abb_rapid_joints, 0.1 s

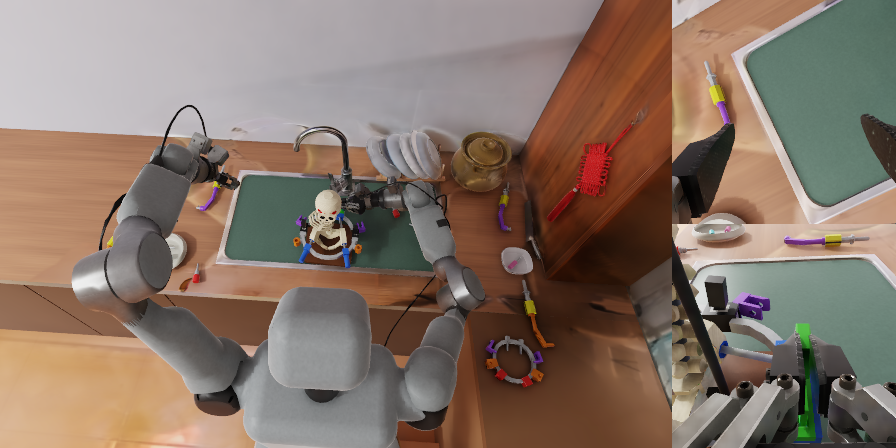R joints 1 66 -22 47 36 -7 -73, 646 26 111, 7 93 -35, 100 -7 0, 9. L joints 75 73 -20 -94 -131 25 29, 577 339 312, 54 -8 -83, -38 -91 -16, 78. Camera -163 -35 1227, 55 3 -84, 6 -100 0
T_ROB_R: MoveAbsJ [1.5,66.0,-22.0,46.8,36.3,-7.0,-73.0], vmax, fine, tool0;
T_ROB_R: g_MoveTo 8.8;
T_ROB_L: MoveAbsJ [74.6,72.9,-20.2,-94.1,-130.7,25.1,29.0], vmax, fine, tool0;
T_ROB_L: g_MoveTo 78.4;

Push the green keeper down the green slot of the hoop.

T_ROB_R: MoveAbsJ [1.0,65.8,-22.1,47.2,36.1,-6.8,-72.5], vmax, fine, tool0;
T_ROB_R: g_MoveTo 0.0;
T_ROB_L: g_MoveTo 79.2;
